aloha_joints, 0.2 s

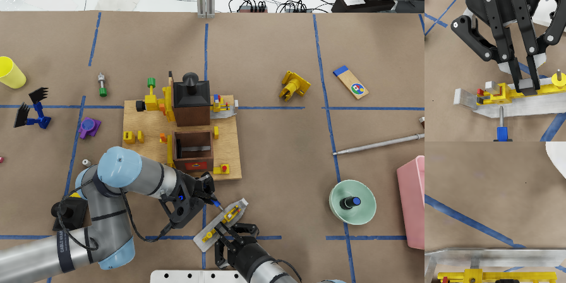R joints -6 -73 100 -38 50 219, 219 -47 46, 56 49 -67, -66 75 0, 16. L joints -21 -124 -84 -145 -114 56, 297 -21 42, -9 -59 -80, -60 67 -43, 11. Camera 187 -18 796, 35 -1 -94, 0 -100 1
[-0.359, -2.168, -1.458, -2.529, -1.997, 0.980, 0.13, -0.107, -1.276, 1.741, -0.657, 0.873, 3.822, 0.18]

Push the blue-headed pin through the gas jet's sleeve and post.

[-0.353, -2.169, -1.460, -2.534, -1.992, 0.984, 0.00, -0.107, -1.276, 1.741, -0.657, 0.873, 3.822, 0.00]
